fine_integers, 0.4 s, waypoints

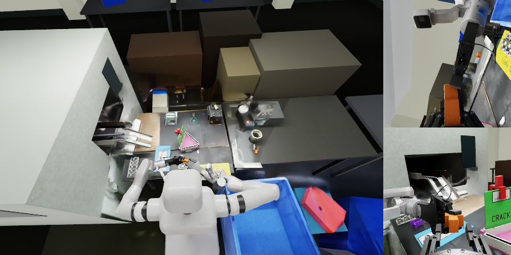R 322 -20 175, 60 79 10, 80 -60 -8, 41. L 352 16 174, 11 -99 12, -20 -14 -97, 21. Camera -110 -30 1330, 53 -2 -85, -6 -100 -2
32228,-2044,17472,-15795,-7072,-16816,4144,35192,1629,17400,3319,-20015,22948,2144

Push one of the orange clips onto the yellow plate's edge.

33124,-1183,17778,-15778,-7098,-16875,4198,35182,1632,17414,3304,-20027,22937,0
